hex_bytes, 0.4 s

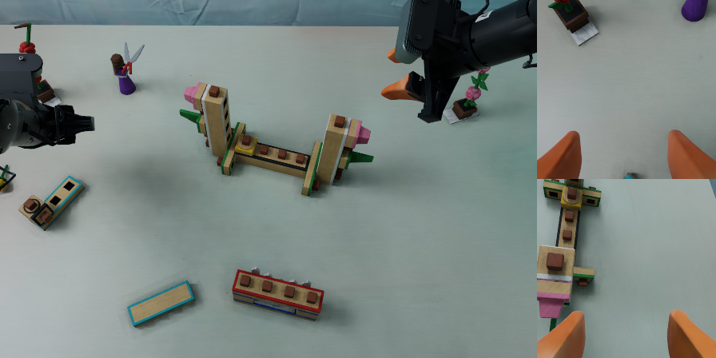R 185 471 424, -49 80 34, 24 -26 94, 53. L -323 584 409, -11 83 55, 99 7 9, 55. Camera 706, 2 88 48, 100 -2 0

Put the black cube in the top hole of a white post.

71565B98594898097A76873573F7E48676AB5B276D
